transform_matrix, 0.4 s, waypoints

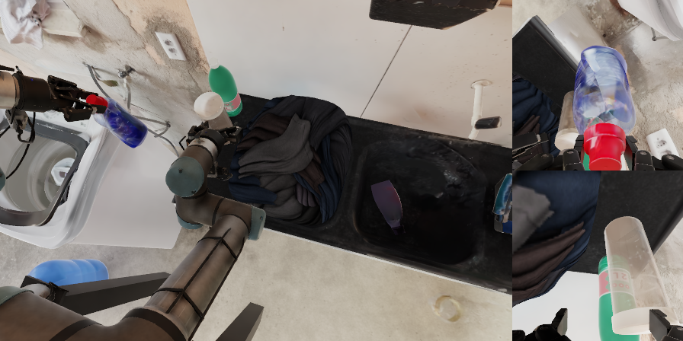R 702 -147 243, 75 14 -65, -17 98 2, 87. L 619 137 407, 44 -31 -84, 60 80 2, 46. Camera 389 -446 960, 26 20 -94, 28 -95 -13
right matrix: -0.644 -0.174 0.745 0.702 -0.100 0.984 0.144 -0.147 -0.759 0.018 -0.651 0.243; gripper: 0.087
left matrix: -0.667 0.603 0.438 0.619 0.515 0.798 -0.314 0.137 -0.538 0.016 -0.843 0.407; gripper: 0.046

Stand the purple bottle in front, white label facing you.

right matrix: -0.678 0.203 0.707 0.668 0.259 0.966 -0.029 -0.334 -0.689 0.163 -0.707 0.274; gripper: 0.088
left gripper: 0.005
